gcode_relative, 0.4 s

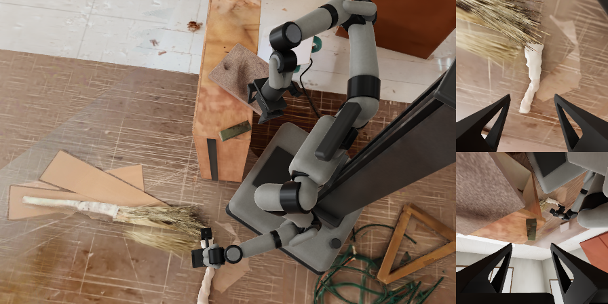R 224 22 703, 20 37 -91, -84 54 3, 70. L 145 439 148, 7 1 -100, -77 -63 -6, 78. Camera 42 448 1743, 17 -25 -95, -83 -55 0

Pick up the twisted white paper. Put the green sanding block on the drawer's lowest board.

T1 G91 G1 X-2.6 Y0.7 Z-1.8 A-1.2 B-0.5 C0.0 S70.3
T2 G91 G1 X-12.8 Y-0.4 Z-4.1 A0.0 B1.5 C1.8 S77.5
